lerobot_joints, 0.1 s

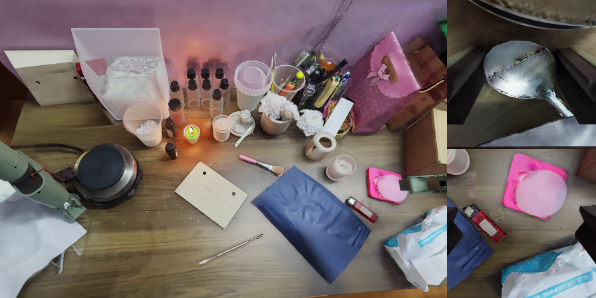R joints 116 -72 -65 -119 27 135 6, 399 -450 143, 26 0 -97, 2 -100 0, 75. L joints 47 67 -38 -96 -53 97 -24, 420 325 11, -3 3 -100, -69 -72 0, 50. Camera 268 0 626, 42 -7 -91, -5 -100 5
{"right_j1.pos": 115.9, "right_j2.pos": -71.6, "right_j3.pos": -65.4, "right_j4.pos": -119.2, "right_j5.pos": 26.9, "right_j6.pos": 134.8, "right_j7.pos": 6.3, "right_grip.pos": 100, "left_j1.pos": 46.9, "left_j2.pos": 66.7, "left_j3.pos": -37.7, "left_j4.pos": -95.9, "left_j5.pos": -53.1, "left_j6.pos": 97.1, "left_j7.pos": -23.6, "left_grip.pos": 66}

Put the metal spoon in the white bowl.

{"right_j1.pos": 116.1, "right_j2.pos": -71.5, "right_j3.pos": -65.3, "right_j4.pos": -119.0, "right_j5.pos": 26.9, "right_j6.pos": 134.7, "right_j7.pos": 6.2, "right_grip.pos": 100, "left_j1.pos": 46.6, "left_j2.pos": 66.6, "left_j3.pos": -37.9, "left_j4.pos": -96.3, "left_j5.pos": -53.4, "left_j6.pos": 97.6, "left_j7.pos": -23.8, "left_grip.pos": 60}
